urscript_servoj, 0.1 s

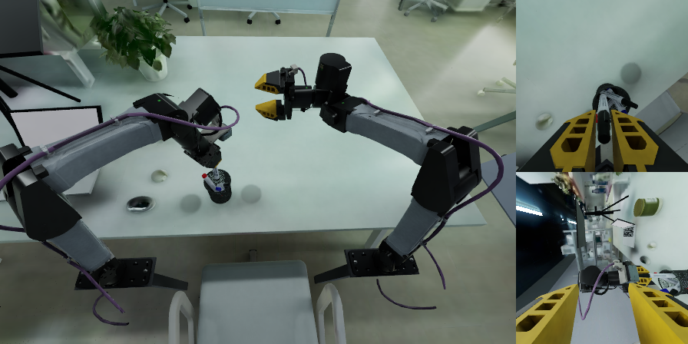R joints 30 106 85 16 -56 88, 375 -28 333, 8 100 -6, -4 -5 -100, 59. L joints -44 104 95 -65 3 -4, 284 114 176, 17 -23 -96, -66 -75 7, 15. Camera -84 6 728, 50 -4 -86, -4 -100 3
servoj([0.5170, 1.8569, 1.4839, 0.2756, -0.9709, 1.5287]) # right
rq_move(93) # right
servoj([-0.7688, 1.8162, 1.6616, -1.1266, 0.0499, -0.0686]) # left
rq_move(215) # left

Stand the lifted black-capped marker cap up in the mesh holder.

rq_move(89) # right
servoj([-0.7769, 1.9517, 1.7668, -1.2726, 0.0339, -0.0733]) # left
rq_move(255) # left
